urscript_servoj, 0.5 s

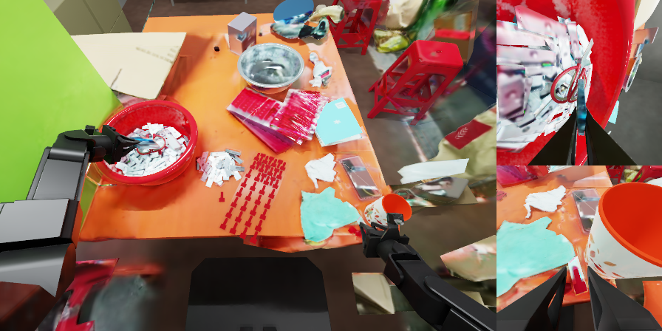R joints 25 42 29 -96 -43 -25 0, 353 -328 24, 77 0 -64, 1 -100 0, 32. L joints 19 -30 3 61 81 20 -59, 607 405 109, 57 -44 -69, 55 -42 72, 9. Torso joints 62. Base. Camera 217 26 642, 49 1 -87, 0 -100 -1
servoj([0.4333, 0.7284, 0.5021, -1.6817, -0.7492, -0.4408, 0.0034]) # right
rq_move(174) # right
servoj([0.3364, -0.5260, 0.0496, 1.0638, 1.4088, 0.3507, -1.0356]) # left
rq_move(232) # left
set_torso([0.062])
set_base([0.000, 0.000, 0.0000])

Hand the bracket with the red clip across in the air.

servoj([0.4333, 0.7283, 0.5082, -1.6762, -0.7493, -0.4408, 0.0007]) # right
rq_move(173) # right
servoj([0.3381, -0.5260, 0.0464, 1.0622, 1.4084, 0.3499, -1.0353]) # left
rq_move(255) # left
set_base([0.000, 0.000, 0.0007])
